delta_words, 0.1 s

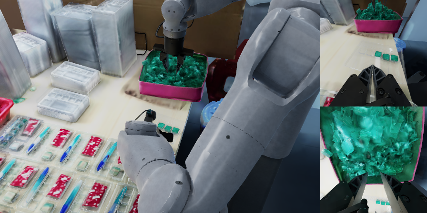R 56 666 987, 0 100 -2, 96 -1 -29, 31. L -10 739 731, 11 64 76, 99 0 -14, 0. Camera 759, 1 65 76, 100 -2 0

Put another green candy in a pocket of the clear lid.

R right 2 away 9 cw 3 open 1 L right 0 tipaway 0 open 1
